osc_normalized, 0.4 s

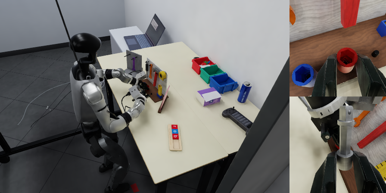R 310 10 77, 46 87 -17, 76 -28 59, 19. L 381 93 33, 81 -18 -55, -21 -98 0, 22. Camera -80 -961 913, 30 71 -64, 92 -39 0

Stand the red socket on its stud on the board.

[0.000, 0.000, 0.000, 0.000, 0.000, 0.000, 1.00, 0.003, 0.000, -0.016, 0.000, 0.000, 0.000, 1.00]
